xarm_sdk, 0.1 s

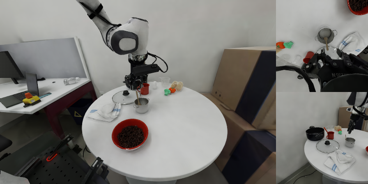R 585 -46 162, 13 20 -97, -83 56 1, 52. Camera 133 -346 399, 75 49 -44, 51 -86 -7
arm.set_servo_cartesian([584.7, -45.8, 162.0, 179.4, 13.9, -124.4])
arm.set_gripper_position(523)

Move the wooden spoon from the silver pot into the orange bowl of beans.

arm.set_servo_cartesian([593.5, -47.4, 154.8, 179.8, 14.7, -122.8])
arm.set_gripper_position(528)
